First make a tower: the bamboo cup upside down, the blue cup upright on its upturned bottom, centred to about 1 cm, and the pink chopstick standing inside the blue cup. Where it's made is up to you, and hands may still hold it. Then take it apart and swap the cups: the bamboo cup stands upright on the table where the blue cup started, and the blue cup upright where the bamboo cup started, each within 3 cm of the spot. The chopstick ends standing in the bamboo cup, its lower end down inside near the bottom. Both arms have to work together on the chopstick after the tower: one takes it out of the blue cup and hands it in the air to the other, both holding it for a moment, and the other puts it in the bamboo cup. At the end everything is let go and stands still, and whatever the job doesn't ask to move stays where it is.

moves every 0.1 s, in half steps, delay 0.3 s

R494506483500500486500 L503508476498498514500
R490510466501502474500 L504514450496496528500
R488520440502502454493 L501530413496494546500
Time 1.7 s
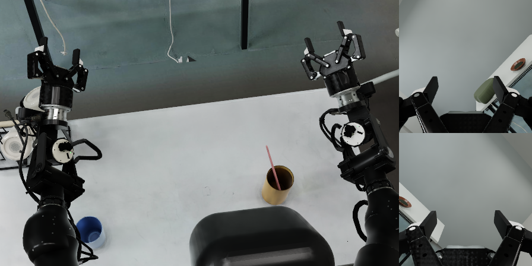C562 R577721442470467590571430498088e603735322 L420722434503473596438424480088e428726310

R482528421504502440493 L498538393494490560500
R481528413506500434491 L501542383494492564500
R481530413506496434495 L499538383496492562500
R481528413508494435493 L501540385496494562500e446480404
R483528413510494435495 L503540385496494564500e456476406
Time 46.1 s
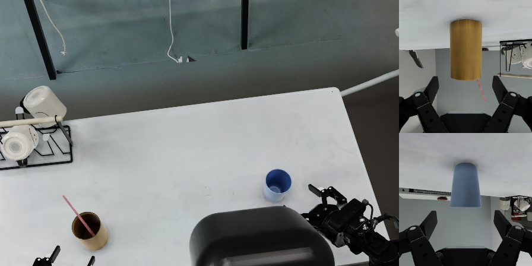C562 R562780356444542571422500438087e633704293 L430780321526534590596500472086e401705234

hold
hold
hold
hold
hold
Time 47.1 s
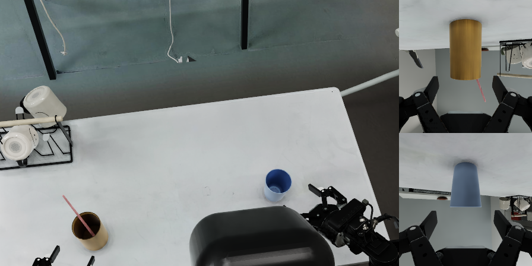C562 R562780356444542571422500438087e633704293 L430780321526534590596500472086e401705234

done
